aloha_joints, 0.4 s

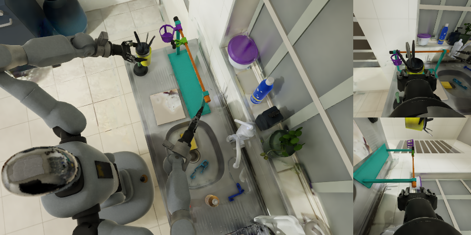R joints -145 -72 82 106 24 -29 41, 568 160 313, 69 72 1, -1 -1 100, 44. L joints 34 55 37 -120 -112 -3 24, 387 521 346, 86 -8 -51, -7 -100 4, 76. Camera 347 -166 1444, 8 28 -96, 96 -29 0
[0.600, 0.952, 0.644, -2.089, -1.958, -0.053, 0.411, 0.74, -2.529, -1.248, 1.434, 1.848, 0.421, -0.503, 0.719, 0.44]

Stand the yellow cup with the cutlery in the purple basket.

[0.734, 0.905, 0.347, -1.813, -2.098, 0.209, 0.482, 0.34, -2.529, -1.248, 1.434, 1.848, 0.421, -0.503, 0.719, 0.45]
